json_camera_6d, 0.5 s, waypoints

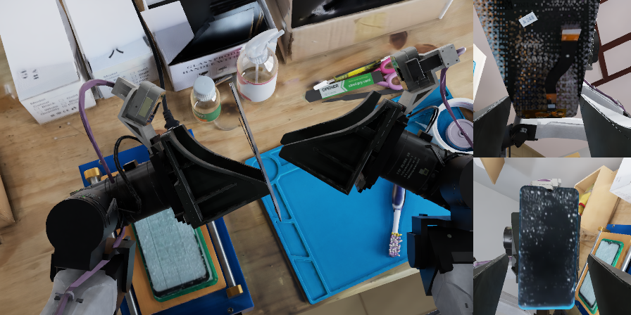R 63 -16 687, -90 -44 1, 9 -17 98, 84. L 20 24 697, 92 -38 -9, -4 14 -99, 72. Camera 952, 0 -30 -96
{"right": {"position": [0.063, -0.016, 0.687], "rotation": [0.428, -0.883, -0.195, 0.093, -0.172, 0.981], "gripper": 0.084}, "left": {"position": [0.020, 0.024, 0.697], "rotation": [-0.392, -0.913, -0.112, -0.035, 0.137, -0.990], "gripper": 0.072}}

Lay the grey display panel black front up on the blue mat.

{"right": {"position": [0.033, -0.001, 0.692], "rotation": [0.342, -0.931, -0.129, 0.041, -0.122, 0.992], "gripper": 0.084}, "left": {"position": [0.021, 0.024, 0.698], "rotation": [-0.393, -0.913, -0.110, -0.035, 0.134, -0.990], "gripper": 0.061}}
